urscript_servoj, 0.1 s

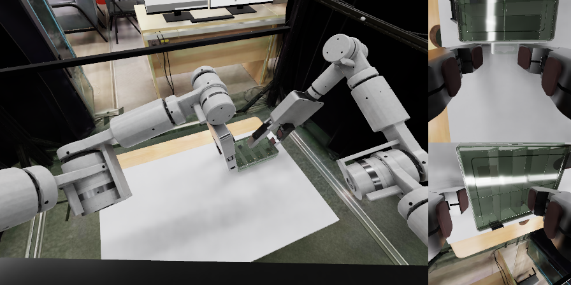R joints 161 -90 62 45 53 -101 8, 624 -205 49, -2 43 -90, -31 85 42, 101. L joints -138 -112 154 -66 -30 92 -4, 559 -55 25, 17 -18 -97, -92 -39 -9, 60. Torso joints 203. Base. Head 0 50. Camera 60 -1 737, 64 0 -77, 1 -100 1
servoj([2.8079, -1.5742, 1.0828, 0.7941, 0.9221, -1.7705, 0.1364]) # right
rq_move(0) # right
servoj([-2.4168, -1.9579, 2.6904, -1.1555, -0.5245, 1.6045, -0.0762]) # left
rq_move(104) # left
set_torso([0.203])
set_base([0.000, 0.000, 0.0000])
set_head([0.0000, 0.8724])

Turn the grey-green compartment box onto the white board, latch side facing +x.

servoj([2.8140, -1.5728, 1.0835, 0.7790, 0.9257, -1.7691, 0.1315]) # right
servoj([-2.4147, -1.9535, 2.6895, -1.1634, -0.5244, 1.6049, -0.0770]) # left
rq_move(67) # left
set_base([0.000, 0.000, -0.0005])
set_head([0.0000, 0.8696])
